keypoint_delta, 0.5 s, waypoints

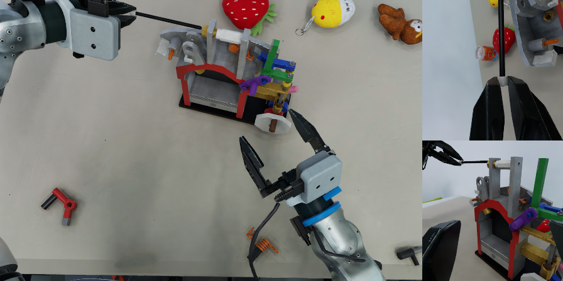R 83 464 196, -48 -12 87, 88 -3 48, 80. L -118 406 352, 68 49 55, -15 83 -54, 8. Camera 663, 0 93 36, 100 0 0

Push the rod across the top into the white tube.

R500500500496500498504500502 L511503498500495503498509495
